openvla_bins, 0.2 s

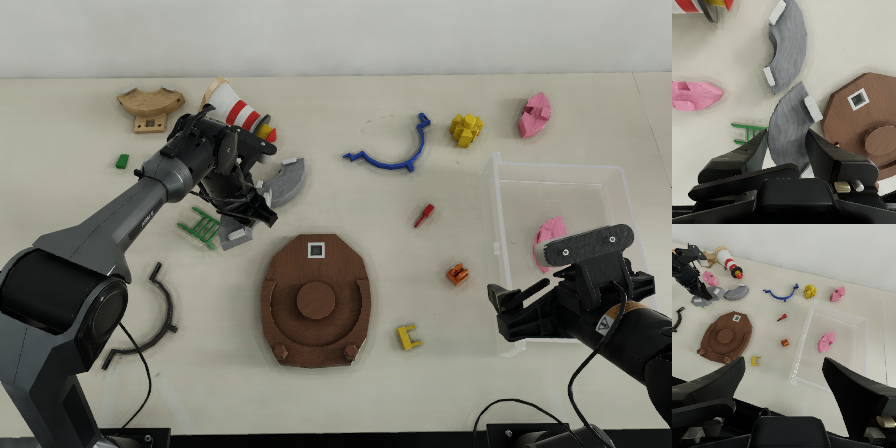R 231 66 576, -17 -21 96, 96 -26 11, 98. L -160 -22 831, 1 37 93, 83 52 -21, 46. Camera 834, 0 -42 -91

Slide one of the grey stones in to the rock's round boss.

128 128 128 128 128 128 255 143 134 126 128 140 154 89
